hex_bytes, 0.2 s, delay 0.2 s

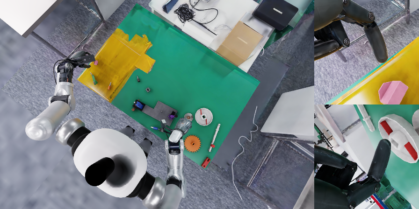R 171 1006 -5, 42 90 -10, 48 -12 87, 42, tips 82 126 66, 56 137 145, 33 96 74, 11 104 76, -12 113 68. L -485 1036 458, 38 92 -1, -20 8 -98, 54, tips 54 -120 102, 2 -148 153, -10 -96 73, -31 -98 75, -50 -97 68. Camera 1117, 1 99 13, 100 -1 0

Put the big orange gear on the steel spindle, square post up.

5DC7379928EA7B198F8AB80080080080080080080080080080080080080080080080080080080080080067E800800800800800800800800800800800800800800800
